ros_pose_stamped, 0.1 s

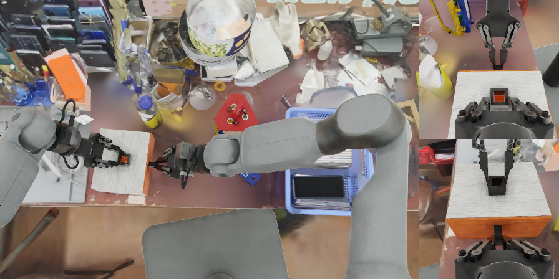R 422 127 52, 17 61 -77, 96 -27 0, 14. L 446 214 105, -15 -55 -82, -96 27 0, 32. Camera 177 11 1228, 24 -4 -97, -18 -98 0
right_pose: {position: {x: 0.4218, y: 0.1267, z: 0.0521}, orientation: {x: -0.750, y: -0.569, z: -0.268, w: 0.205}}
right_gripper: {position: 0.0140}
left_pose: {position: {x: 0.4456, y: 0.2141, z: 0.1049}, orientation: {x: 0.576, y: -0.761, z: 0.182, w: 0.237}}
left_gripper: {position: 0.0319}

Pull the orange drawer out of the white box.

right_pose: {position: {x: 0.4199, y: 0.1212, z: 0.0521}, orientation: {x: -0.750, y: -0.569, z: -0.268, w: 0.205}}
right_gripper: {position: 0.0074}
left_pose: {position: {x: 0.4456, y: 0.2129, z: 0.1050}, orientation: {x: 0.573, y: -0.764, z: 0.181, w: 0.238}}
left_gripper: {position: 0.0245}
